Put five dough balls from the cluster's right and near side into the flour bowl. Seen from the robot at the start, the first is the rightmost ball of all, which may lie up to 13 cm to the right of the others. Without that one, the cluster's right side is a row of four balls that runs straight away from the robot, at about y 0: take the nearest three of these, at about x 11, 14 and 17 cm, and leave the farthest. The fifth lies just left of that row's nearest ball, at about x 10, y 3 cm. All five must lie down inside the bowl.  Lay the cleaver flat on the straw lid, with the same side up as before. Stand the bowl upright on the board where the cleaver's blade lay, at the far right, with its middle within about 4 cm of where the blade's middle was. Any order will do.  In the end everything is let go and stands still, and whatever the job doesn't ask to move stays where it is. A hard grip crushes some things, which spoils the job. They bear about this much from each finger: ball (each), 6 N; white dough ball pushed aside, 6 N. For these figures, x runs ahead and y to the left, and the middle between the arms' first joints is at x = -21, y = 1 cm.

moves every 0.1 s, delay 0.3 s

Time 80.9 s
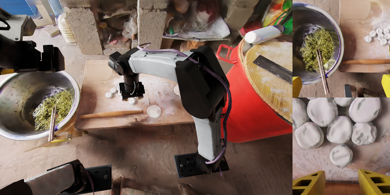C560 R493645329499600499598501519038 L433577313495590544599499514095

R500518502
R500519502
R500517501
R501519501
R503521499498500497500
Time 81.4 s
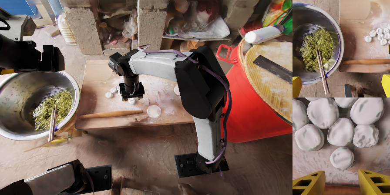C560 R493646330498600500598502519038 L433577313495590544599499514095

R503523499497500497500
R504525498497500497500
R504524498497500497500
R504521498497500497500
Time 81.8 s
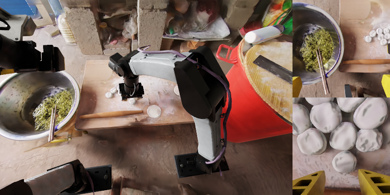C560 R492647330497600501598503519038 L433577313495590544599499514095

R503518499498500497500
R503516499498500497500
R504516498497500497500
R504516498497500497500
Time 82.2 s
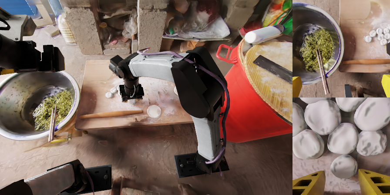C560 R492649330497600501598503519038 L433577313495590544599499514095

R504516498497500497500
R504513498497500497500
R503507499
R502502500
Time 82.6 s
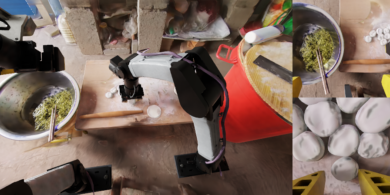C560 R492651330498600501598502519038 L433577313495590544599499514095

R501502500500500499487
R501502500500500499487
R501502500500500499493
R501502500
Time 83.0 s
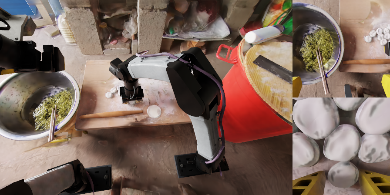C560 R493653330499600499598501519036 L433577313495590544599499514095

R501502500
R501502500
R501495500
R501487500
R501477500
R500466501
R499469502
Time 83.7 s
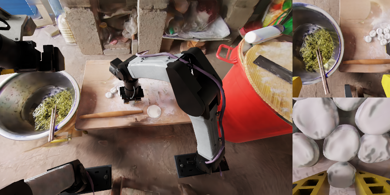C560 R493653330500600499598501519026 L433577313495590544599499514095

R499475502
R501481500
R499481501
R498481503503500503500
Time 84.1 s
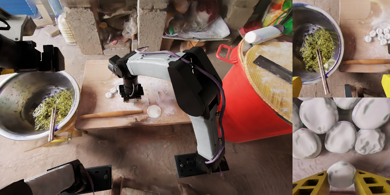C560 R493649330501600497598499519026 L433577313495590544599499514095

R497481503503500503500
R497482504503500503500
R496484504503500503500
R497490503502500502500
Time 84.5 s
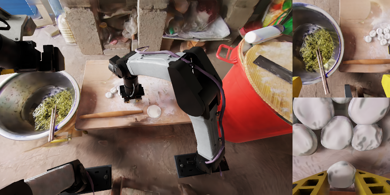C560 R494649329503600496598498519026 L433577313495590544599499514095

R499497501
hold
R501502500
R500502500
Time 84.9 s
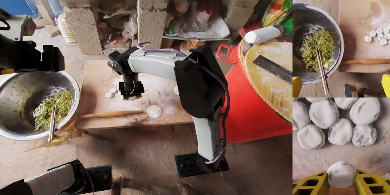C560 R493644330500600499598500519026 L433577313495590544599499514095

R500502500
R500502500
R500502500
R500502500
R500502500
R500502500
R500502500
R500502500
R500502500
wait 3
R512496507500499500500
R523490515501497500500
R527487516501497500500
R534482519501496500500
R536478517502494500500
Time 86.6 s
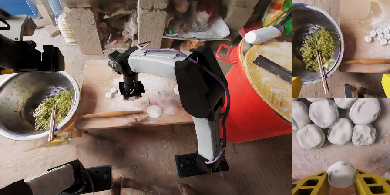C560 R494644330500600499598500519026 L433577313495590544599499514095

R538477517502492500500
R531481511501493500500
R532485512501492499500
R534488513500492499500
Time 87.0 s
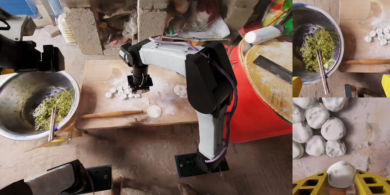C560 R503641338499600501598501520026 L433577313495590544599499514095

R538487516501492500500
R532487513501493500500
R532487514502492500500
R532489515502491500500
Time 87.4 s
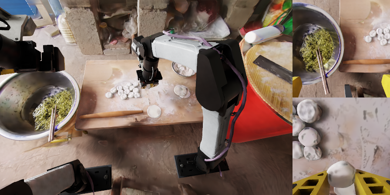C560 R513638344500600501597500524026 L433577313495590544599499514095

R535490519502491501500
R529490516502493501500
R529490518503493501500
R529490519503491501500
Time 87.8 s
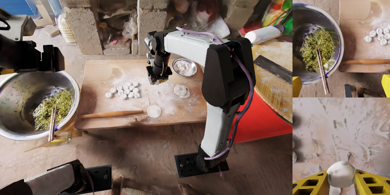C560 R524637350500600502596499529026 L433577313495590544599499514095

R532491522503491501500
R526493519503492501500
R528497519502492501500
R529501518500491501500
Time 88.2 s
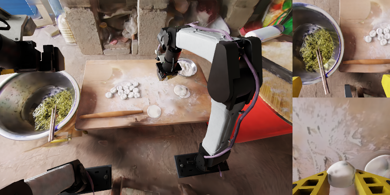C560 R534635356500600504595499533026 L433577313495590544599499514095

R533502522500491501500
R527503517500493501500
R527504516499493501500
R527504517499491501500
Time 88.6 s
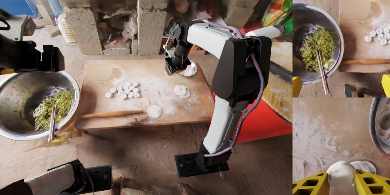C560 R544633363500600508593498537026 L433577313495590544599499514095

R531504522500491501500
R524504515499492501500
R521512511499494502500
R514518508498494502500
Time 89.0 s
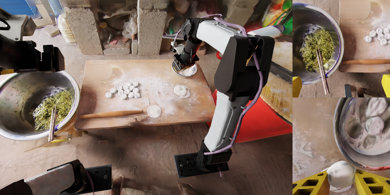C560 R555633370500600509591496541026 L433577313495590544599499514095

R511522508499494502500
R508520509500495503500
R506517509501496503500
R504516507500498503500
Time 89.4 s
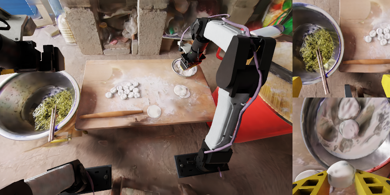C560 R564635374501600508590495544026 L433577313495590544599499514095

R501517505500498503500
R499517503499498503500
R499516502499498503500
R500517501499499503500
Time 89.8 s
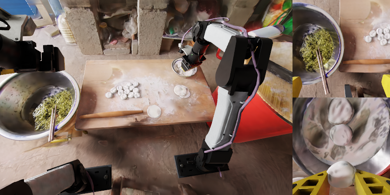C560 R566639376501600509589495546026 L433577313495590544599499514095

R500519500499499503500
R500518498498499503500
R499515498498499503500
R498513498498499503500
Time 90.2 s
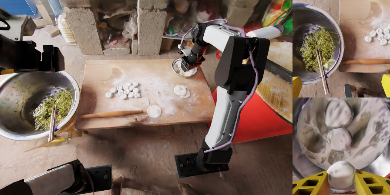C560 R567641377501600510588495547026 L433577313495590544599499514095

R498511497498499503500
R498510497498499503500
R498511496498499503500
R498509496498499503500
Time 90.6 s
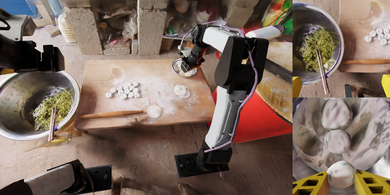C560 R567643378501599510588494547026 L433577313495590544599499514095

R498506498
R498502500
hold
hold
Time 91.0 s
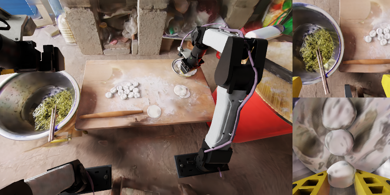C560 R567645377499600509588497547026 L433577313495590544599499514095

hold
hold
R500499500500500500507
R500499500500500500507
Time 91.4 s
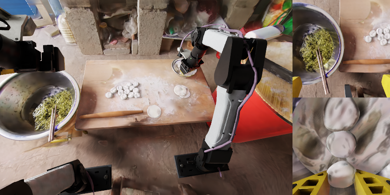C560 R566646377498600509588498548026 L433577313495590544599499514095

hold
hold
hold
hold
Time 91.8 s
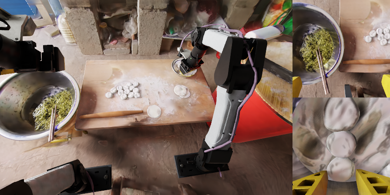C560 R566646377498600509588498548033 L433577313495590544599499514095

R500481500
R500462500
R489458494500498499500
R477462485500496499500
R472471476498496499500
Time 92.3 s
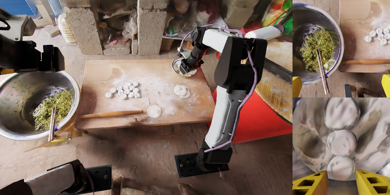C560 R566644377498600508588498548033 L433577313495590544599499514095

R464478473498494499500
R462484474499494499500
R462490473499495499500
R472491480500497499500
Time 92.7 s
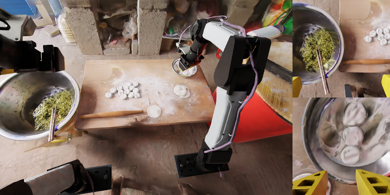C560 R561637375497600507586499551033 L433577313495590544599499514095

R472491483502497499506
R470491483503497499506
R465492480503496499500
R470491486503496499500
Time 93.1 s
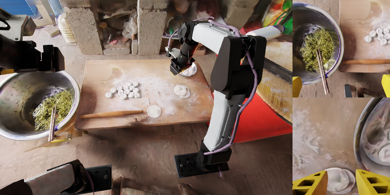C560 R549637366497600502581501559034 L433577313495590544599499514095

R471492487503496499500
R471493485503496499500
R467495480502495498500
R473493484503496499500
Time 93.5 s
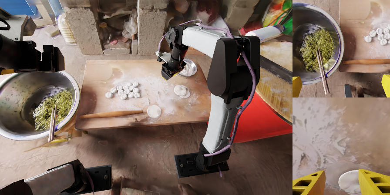C560 R538638360498600500577502564038 L433577313495590544599499514095

R471493485504496499500
R471493484503497499500
R467494482503496499500
R472493485503497500500
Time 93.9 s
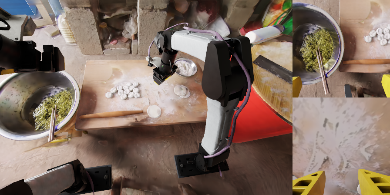C560 R528640354499600498571503570038 L433577313495590544599499514095

R472496483502497500500
R472498483502498499500
R470500482502498500500
R472501483502498499500
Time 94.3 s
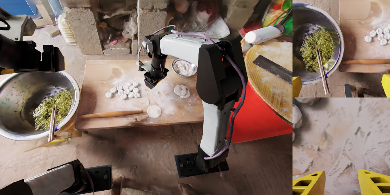C560 R517641348500600497566502575038 L433577313495590544599499514095

R477503486
R483504489
R486506492
R488507493
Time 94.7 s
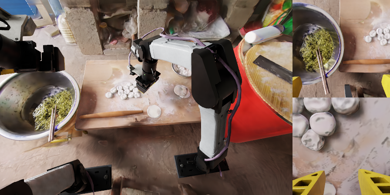C560 R509642343499600498563502578038 L433577313495590544599499514095

R491508493500502498500
R492507494
R493506494
R492505495
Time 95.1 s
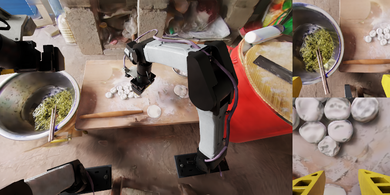C560 R504643340499600499563502578038 L433577313495590544599499514095

R491505495
R493504496
R496503498
R498502499
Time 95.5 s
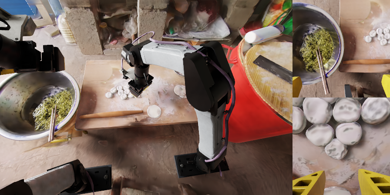C560 R502644339500600498563502578038 L433577313495590544599499514095

R498501500
hold
hold
hold
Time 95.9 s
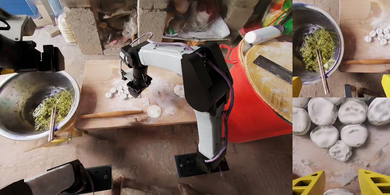C560 R501644338500600498563502578038 L433577313495590544599499514095

hold
hold
hold
hold
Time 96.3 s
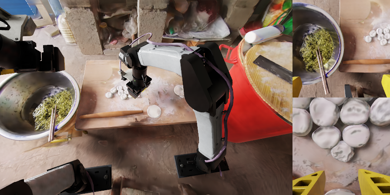C560 R500645337500600498564502577038 L433577313495590544599499514095

hold
R499507501
R498513501
R498517501
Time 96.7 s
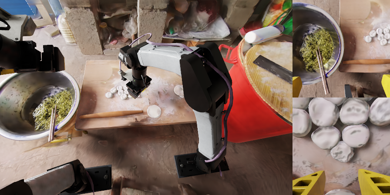C560 R500645337500600498564501577038 L433577313495590544599499514095

R499518499
R500516498
R500513498
R501512498
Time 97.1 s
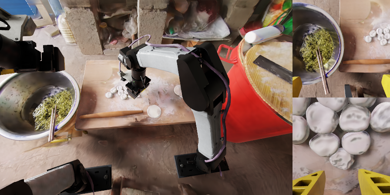C560 R499648338500600499564501577038 L433577313495590544599499514095

R501510498
R501510498
R499510499
R500508499
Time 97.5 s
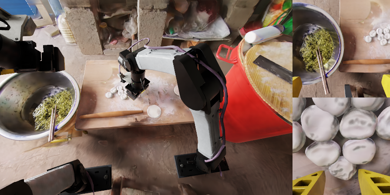C560 R499651339500600499564501577038 L433577313495590544599499514095

R500505499
R500503499
R501503499
R500503499
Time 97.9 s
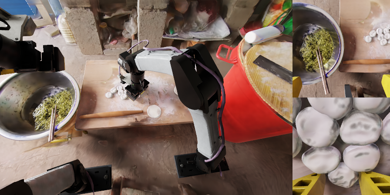C560 R499653339500600499564501577038 L433577313495590544599499514095

R500503499
R500503499
R500502499
R500502499
R500502499
R500502499
R500502499499499500486
R500502499499499500486
R501502499499499500493
R502502498
R502502498
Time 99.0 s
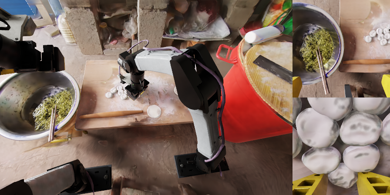C560 R498653339500600499564501577029 L433577313495590544599499514095

R502502498
R502495499
R502488499
R502477499
R502467499
R501469500
R501475499
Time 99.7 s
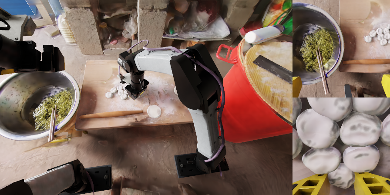C560 R499653339500600499564501577026 L433577313495590544599499514095

R502480498
R501481499
R500481501
R500481501503500502500
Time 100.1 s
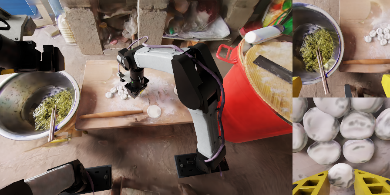C560 R499650339502600497564501577026 L433577313495590544599499514095

R499481502503500502500
R498483503503499503500
R498489503502500502500
R499496501
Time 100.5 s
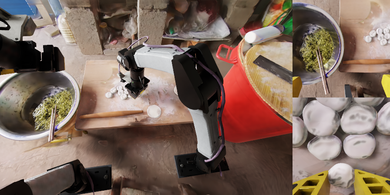C560 R499648338502600496564501577026 L433577313495590544599499514095

hold
R501502500
hold
hold
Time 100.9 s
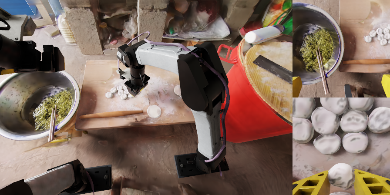C560 R499644339500600499564501577026 L433577313495590544599499514095

R501502500
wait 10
R511495508500501500500
R522489516501503500500
R524487517501503500500
R529482522502504501500
R529477523503504501500
R530473525504504502500
R522475521504502502500
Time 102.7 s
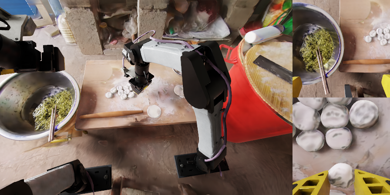C560 R504644343501600498567501575026 L433577313495590544599499514095

R524478521504502502500
R526481522504502501500
R531481526504503501500
R525482522504503501500
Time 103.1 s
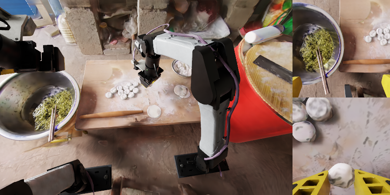C560 R514640350500600499571501570026 L433577313495590544599499514095

R526485523504503501500
R528489522503503501500
R532490526503503501500
R525493521503502500500
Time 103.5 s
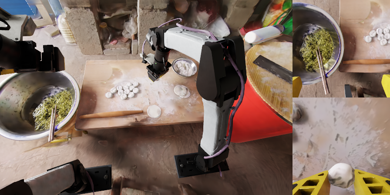C560 R523637357499600502575500566026 L433577313495590544599499514095

R527497522502503500500
R527502522501503500500
R531503527501504500500
R525505521
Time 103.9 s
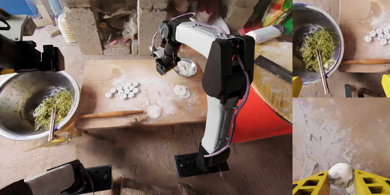C560 R533633364498600506578498562026 L433577313495590544599499514095

R527506520499503500500
R527505521499503500500
R531505526500504501500
R524505519
